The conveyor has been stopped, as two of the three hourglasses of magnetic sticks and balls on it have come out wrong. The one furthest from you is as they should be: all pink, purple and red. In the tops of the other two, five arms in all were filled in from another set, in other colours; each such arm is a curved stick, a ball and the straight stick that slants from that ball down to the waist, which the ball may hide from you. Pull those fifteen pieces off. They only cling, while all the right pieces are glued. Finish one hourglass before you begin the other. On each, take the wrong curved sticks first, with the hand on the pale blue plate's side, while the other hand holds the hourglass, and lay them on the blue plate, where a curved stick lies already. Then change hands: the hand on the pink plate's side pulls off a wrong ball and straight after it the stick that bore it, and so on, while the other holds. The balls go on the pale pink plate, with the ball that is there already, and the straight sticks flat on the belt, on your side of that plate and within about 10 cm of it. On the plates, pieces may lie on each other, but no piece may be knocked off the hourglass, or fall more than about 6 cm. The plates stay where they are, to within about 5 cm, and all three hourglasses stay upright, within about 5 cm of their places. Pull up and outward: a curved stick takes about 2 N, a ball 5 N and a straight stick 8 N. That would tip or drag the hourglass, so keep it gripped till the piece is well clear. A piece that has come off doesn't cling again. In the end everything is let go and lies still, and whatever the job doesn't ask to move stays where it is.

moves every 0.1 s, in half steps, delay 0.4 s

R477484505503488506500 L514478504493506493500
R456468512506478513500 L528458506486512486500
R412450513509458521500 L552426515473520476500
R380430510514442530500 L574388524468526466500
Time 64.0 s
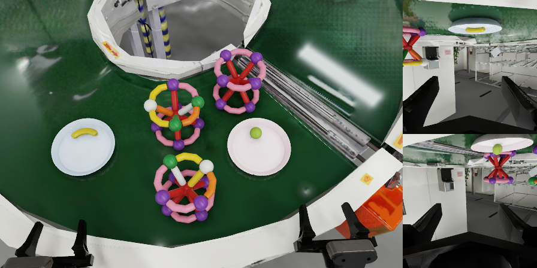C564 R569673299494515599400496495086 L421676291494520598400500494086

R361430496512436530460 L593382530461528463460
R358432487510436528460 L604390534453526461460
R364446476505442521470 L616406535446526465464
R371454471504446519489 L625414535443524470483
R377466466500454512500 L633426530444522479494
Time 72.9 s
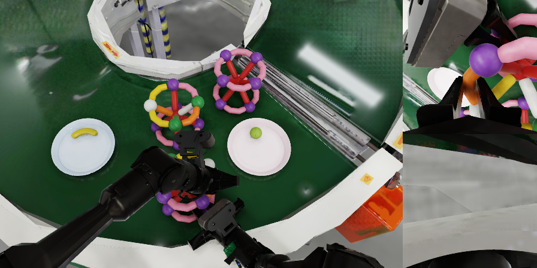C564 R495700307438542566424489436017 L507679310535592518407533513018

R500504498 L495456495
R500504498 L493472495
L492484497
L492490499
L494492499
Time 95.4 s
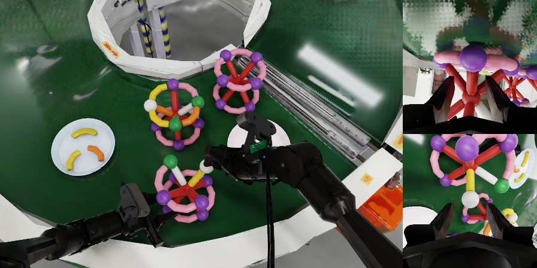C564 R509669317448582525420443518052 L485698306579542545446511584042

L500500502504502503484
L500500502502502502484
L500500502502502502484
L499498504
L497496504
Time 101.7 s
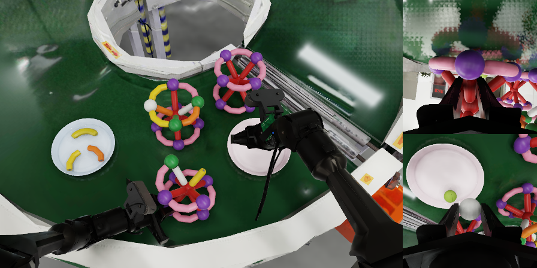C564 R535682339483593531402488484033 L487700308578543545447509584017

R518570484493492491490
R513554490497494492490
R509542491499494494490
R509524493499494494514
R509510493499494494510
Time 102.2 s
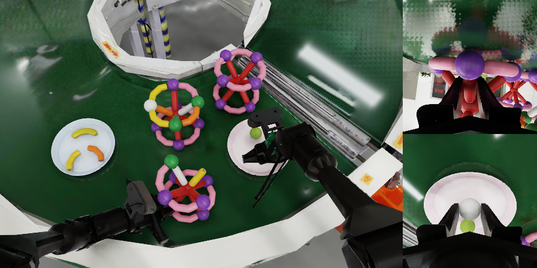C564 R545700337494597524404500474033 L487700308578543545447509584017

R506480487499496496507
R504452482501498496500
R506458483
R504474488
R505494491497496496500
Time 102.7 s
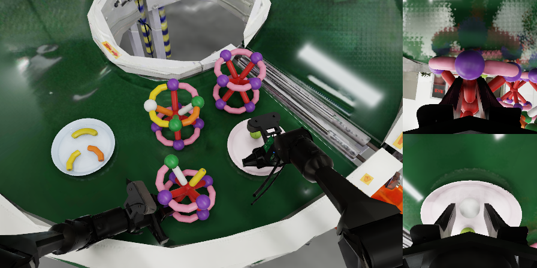C564 R545705337494597524404501473043 L487700308578543545447509584017

R505502491497496496500
R505502491497496496500
R503504490
R503504492
R503502494
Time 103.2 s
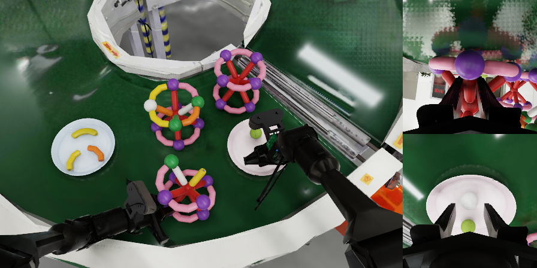C564 R545698336494597525404501473043 L487700308578543545447509584017

R504502497
R503502496
hold
hold
R491482491501504504500
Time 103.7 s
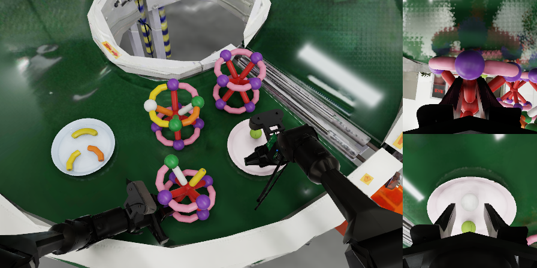C564 R546699335495597524404502473043 L487700308578543545447509584017

R480462485503506508500
R451436471505514523500
R426420462505520537500
R397416454507528555494
R380420450508532566494
R372428447504538575500
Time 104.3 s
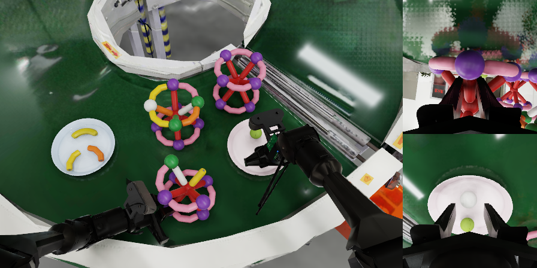C564 R545695334494596525404501472043 L487700308578543545447509584017

R369430451503540581500
R381442454500538577500
R397456458497532568500
R425480470494524548500
R448496483494516529500
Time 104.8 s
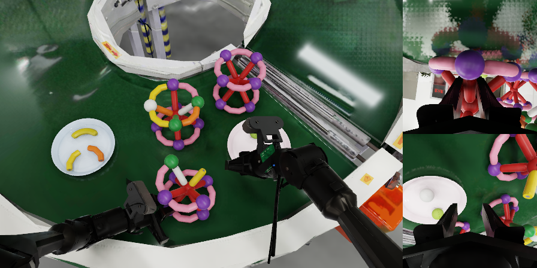C564 R525679323466588533406468489037 L487700308578543545447509584017

R470500500498512518500
R483498510500508512500
R488492517503508510500
R490490517503508508500
R491492519503508508500
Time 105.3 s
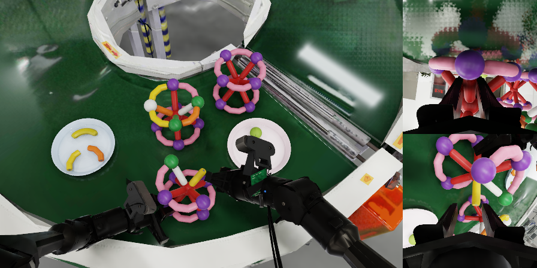C564 R508675312446575537420440504037 L487700308578543545447509584017

R491492519503508506500
R494494515503506506500
R497498510
R497502506
R500506502
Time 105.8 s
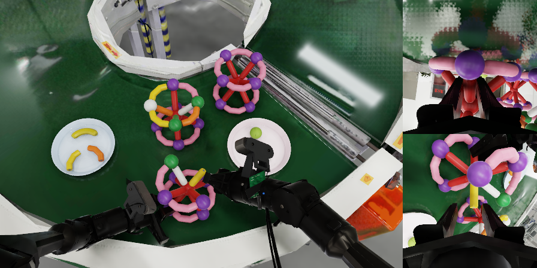C564 R507675312444574538422438505037 L487700308578543545447509584017

R500506500
hold
hold
hold
R493508505
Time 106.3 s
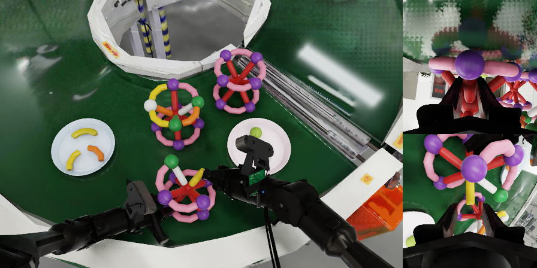C564 R506674313443572540424436506037 L487700308578543545447509584017

R487516510
R476528517
R469534522
R467534522
R469530520
R476518515502498500500
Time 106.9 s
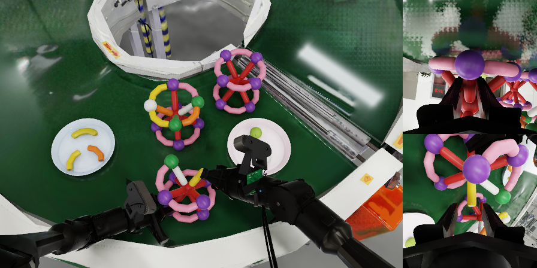C564 R505677314443572540423436506037 L487700308578543545447509584017

R483508510
R487496506502498500463
R490488503504498503463
R496492501502498500477
R502496500500498500485
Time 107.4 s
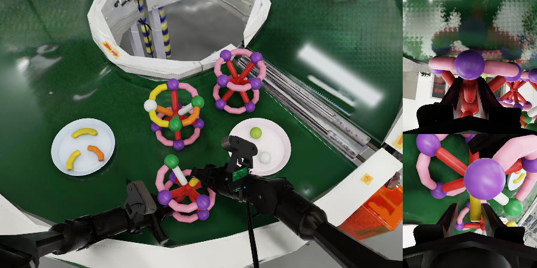C564 R500685318444573539422437507037 L487700308578543545447509584017

R504496501500500500485
R502496500500500500485
R506492503
R509488505
R517478510
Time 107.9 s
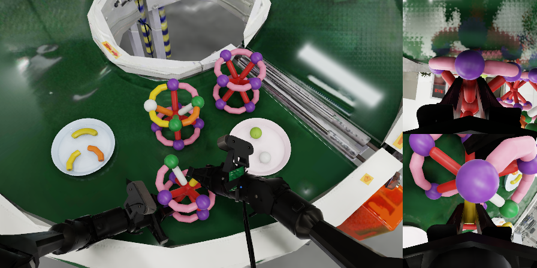C564 R498684318443572539423436505016 L487700308578543545447509584017

R522470513
R526452514
R530436514506500503490 L498502502
R530430514508502503490 L494506503
R527428512509502505490 L490514503496496503490
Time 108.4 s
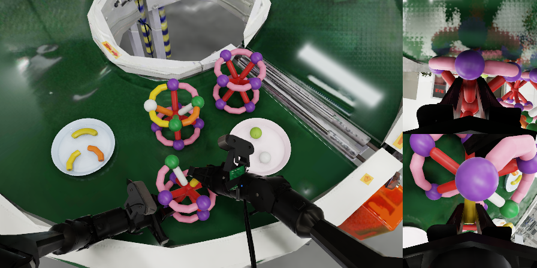C564 R499684318443573537423437506016 L487700307579543544447509585017

R512446502505500505490 L492512503496496503490
R503470494
R499482496 L504498499
R498484498 L504498499
R498482498
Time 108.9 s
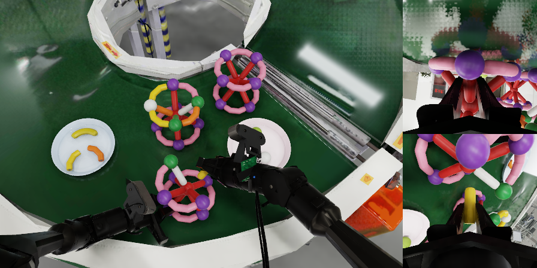C564 R504676320443572539423436505016 L486700308578543545447509584017

R498484498
R498486498
R498492500
R500496500
hold
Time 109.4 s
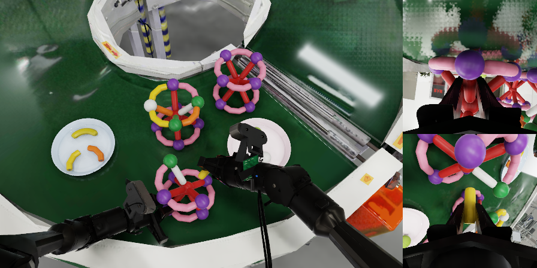C564 R504674320442572538423436505016 L486700308578543545446509584017

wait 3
R504500488509484489490
R507500479517468478490
R538510471530446460490
R565522468539432447490
R594528476549426436490
